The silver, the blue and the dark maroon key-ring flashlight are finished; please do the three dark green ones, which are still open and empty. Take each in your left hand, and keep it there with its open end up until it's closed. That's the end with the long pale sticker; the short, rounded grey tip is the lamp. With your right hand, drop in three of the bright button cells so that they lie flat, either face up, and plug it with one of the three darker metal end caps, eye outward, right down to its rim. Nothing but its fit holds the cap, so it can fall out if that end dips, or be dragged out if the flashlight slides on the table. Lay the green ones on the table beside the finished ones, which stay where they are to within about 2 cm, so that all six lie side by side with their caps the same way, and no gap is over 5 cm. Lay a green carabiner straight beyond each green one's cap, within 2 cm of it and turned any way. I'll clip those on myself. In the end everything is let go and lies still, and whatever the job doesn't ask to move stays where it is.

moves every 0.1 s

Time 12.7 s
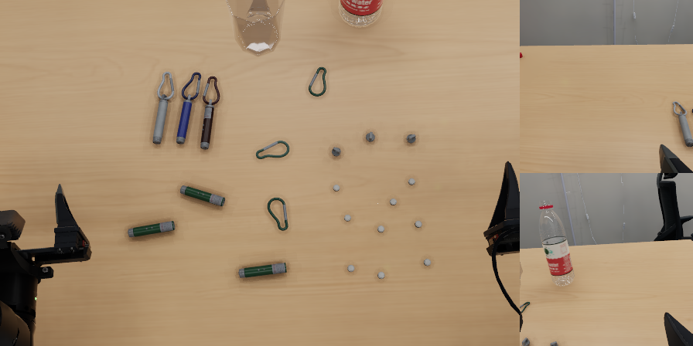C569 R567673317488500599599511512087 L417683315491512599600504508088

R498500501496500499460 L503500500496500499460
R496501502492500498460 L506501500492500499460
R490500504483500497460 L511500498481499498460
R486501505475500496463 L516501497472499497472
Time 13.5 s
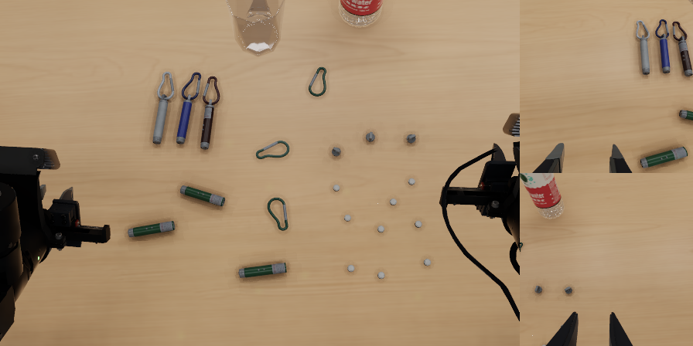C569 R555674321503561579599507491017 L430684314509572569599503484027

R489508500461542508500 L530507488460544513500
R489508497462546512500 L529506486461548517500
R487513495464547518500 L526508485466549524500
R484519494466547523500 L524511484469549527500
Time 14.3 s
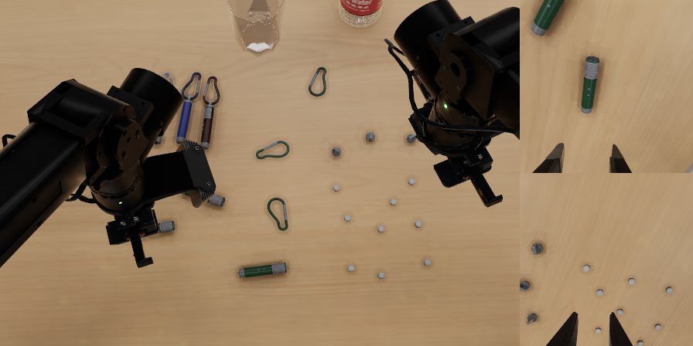C569 R541692324504600502530501405017 L449699309493600498526500403027

R482542504498535507500 L505528499500516503500
R486539504499527503500 L502518500500507501500
R492527502500514501500 L499507500
R496517500499506500500 L498502498
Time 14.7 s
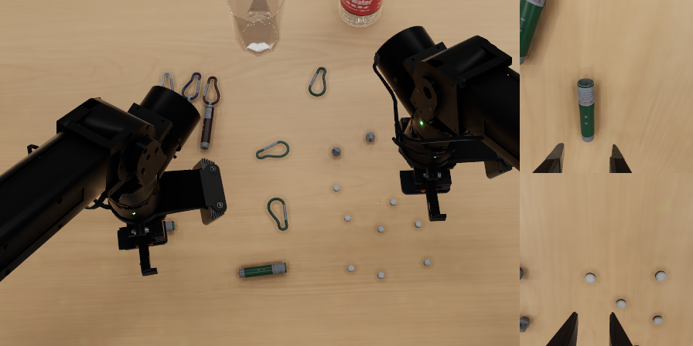C569 R536706326500600501502501400017 L450705310492600500517501401027

R499507498 L498500497
R500503497 L498500497
R501501496 L498500497
R501501496 L498500497
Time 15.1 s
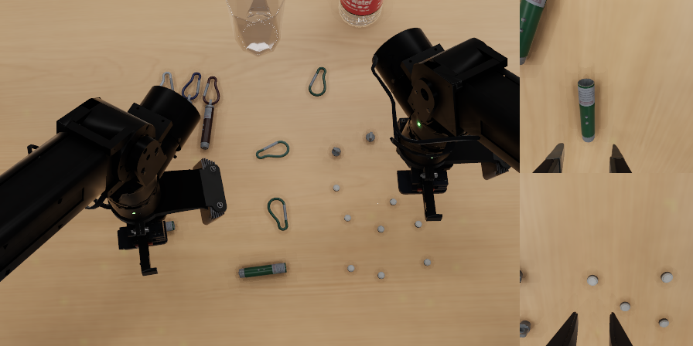C569 R536707326500600501501501400017 L450705310492600500516501401027

R501500496 L498500498
R501500495
R501501496
R501500497
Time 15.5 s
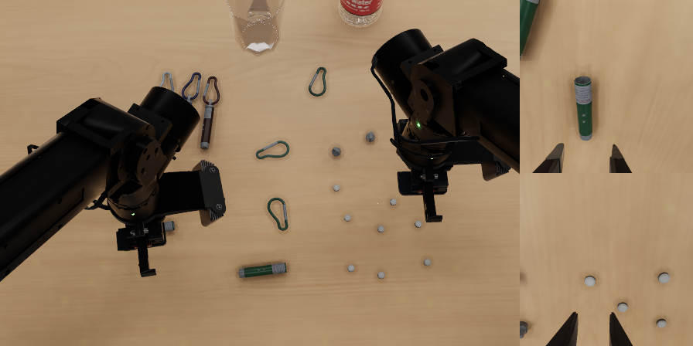C569 R536707325500600500501500400017 L450705310492600499516500401027

hold
hold
hold
hold
R503503503 L503505503
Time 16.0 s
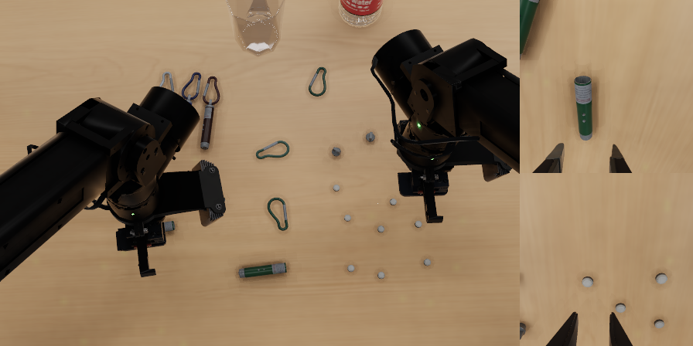C569 R536707325500600500501500400017 L450705309491600498516500401027

R506506506 L505510506
R506512505 L505521506
R502517504 L504528504
R500519503 L502524502
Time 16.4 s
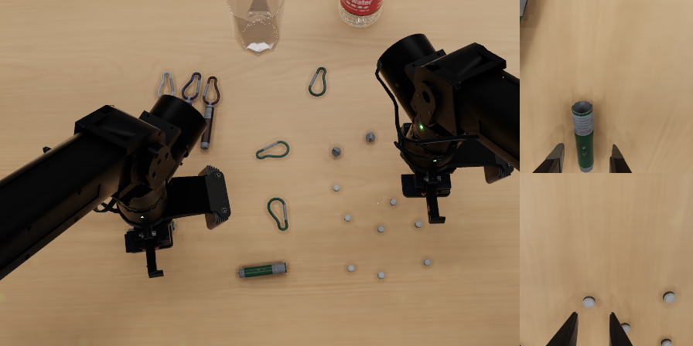C569 R538712326501600499500499400017 L451713310491600497516499401027

R499518503 L502517503
R499514503 L502508503
R499510503 L502503502
R500505503 L501501502
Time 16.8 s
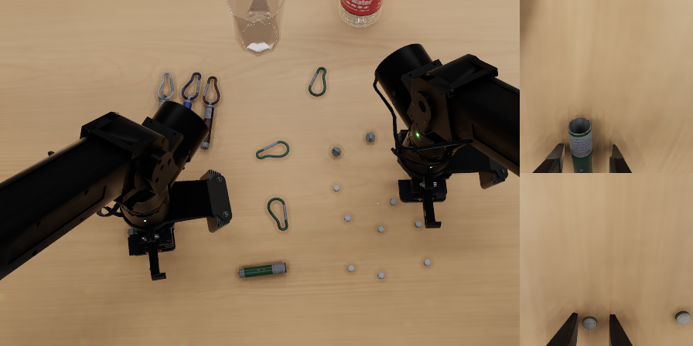C569 R538716326501600499500499400017 L451716310491600498516499401027

R500503503 L501501502
R500503503 L501501502
R500503503 L501501502
R500503502 L501501502
R500503503 L501501502
R500503502 L501501502
R500503502 L501501502
R500503503 L501501502
R500503503 L501501501
R500503502 L501501501
R500503503 L501501501
R500503503 L501501501
R500503503501500500483 L501501501500500499473
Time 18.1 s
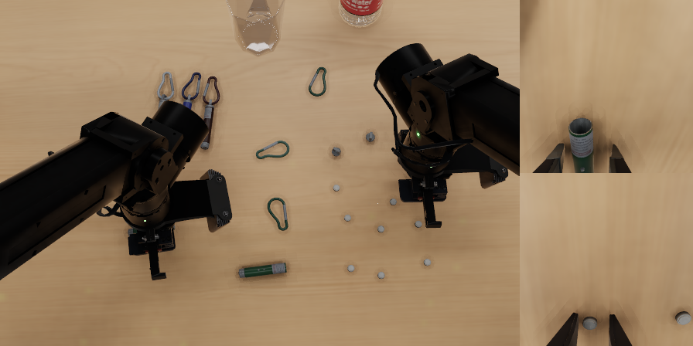C569 R538716326500600500500500400012 L451716311491600498516500401020

R500503503501500500483 L501501501500500499473
R500503499500499500493 L501499500500500500487
R500503499500499500493 L501499500500500500488
R500503500500500500493 L500499500500500500488
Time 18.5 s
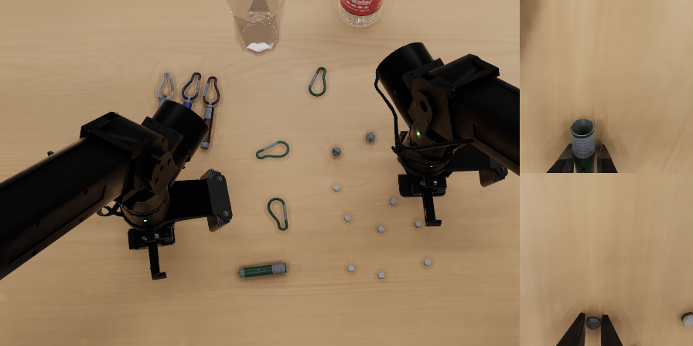C569 R538716327500600500500500400007 L451716311492600498516500401013

R500503499
R500502499
R500503500
R500503499 L500495500
R500503499 L500490500
R500503499 L500472499
R500502500 L500457497499500499490
R500502499 L510459497500501490490
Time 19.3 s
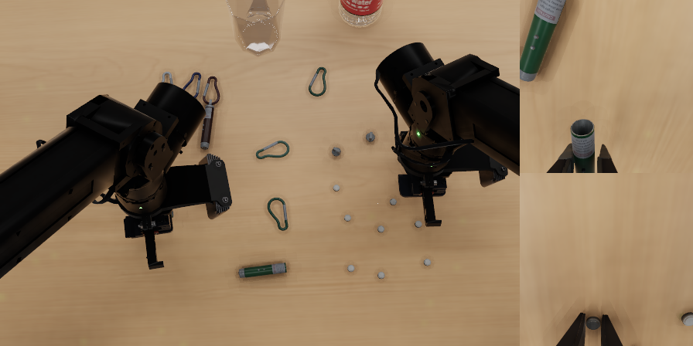C569 R538716327500600500500500400007 L452706313495600501516502401013

R500503499 L520469496500503481490
R500495499 L536483499501505466490
R500487499 L548491503503506456490
R495467498 L555494505503506450490
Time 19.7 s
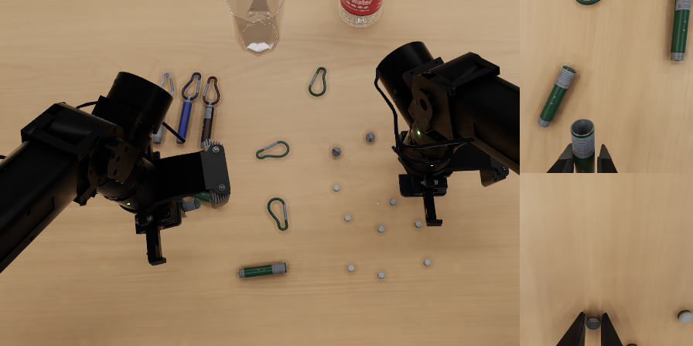C569 R538714327500600499501499400007 L465701313536593504513499401013

R489448498 L558492507504507449490
R471438494 L557489507504507448490
R458439488 L555488507503506447490
R446454485 L541487505502506448490
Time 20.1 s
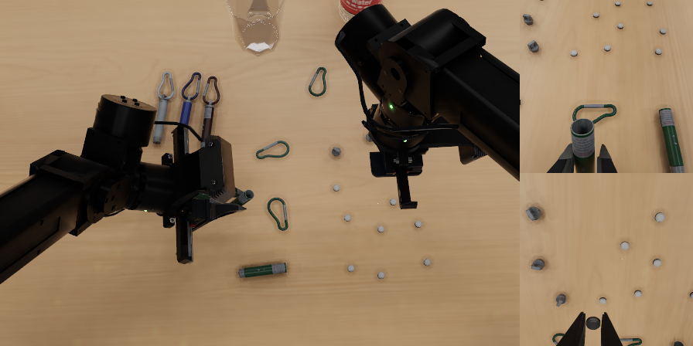C569 R523692326499600502503502400007 L484702316585553504507498400013

R444469485498502499493 L528484504502506450490
R442485486498502498493 L515482503502505462490
R441493487 L507481501503504473490
R447497488 L503484500503503485490
